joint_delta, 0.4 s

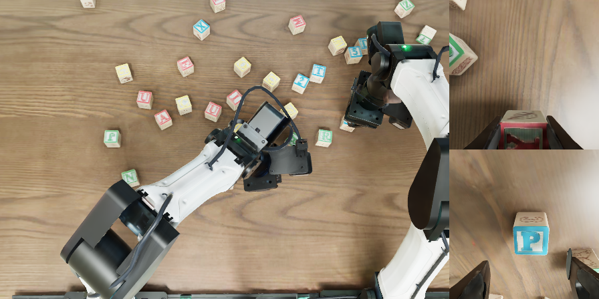R joints 0 116 89 -58 -1 108, 402 -250 68, 7 1 -100, -95 31 -7, 54. L joints -43 105 67 -29 16 42, 272 -64 63, 9 -45 -89, -100 -6 -7, 30. Camera 35 63 900, 32 -3 -95, -1 -100 3

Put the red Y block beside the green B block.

R500500500500500500501 L489502504502524513485
